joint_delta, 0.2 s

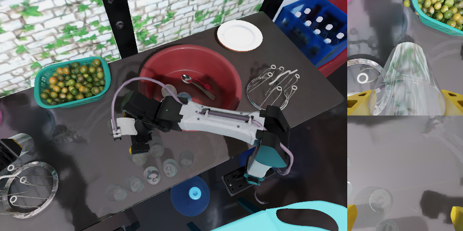R joints 46 103 87 -39 -15 -30, 291 58 181, 19 59 -79, 98 -18 11, 94. L joints 20 82 89 -63 16 1, 345 387 283, 61 -7 -79, 16 -96 21, 61. Camera 41 4 808, 37 -17 -91, -41 -91 0

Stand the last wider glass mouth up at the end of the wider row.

R423366276778307655501 L465361309698728250490
